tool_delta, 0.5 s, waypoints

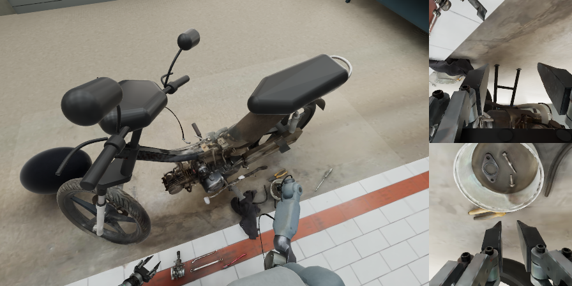R 436 1316 535, 13 88 45, -97 21 -14, 17. L -302 1253 107, 39 67 63, -85 1 52, 49. Camera 1493, 0 83 55, 100 0 0

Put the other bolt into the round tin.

R499499499500500500501 L500500500500500500501
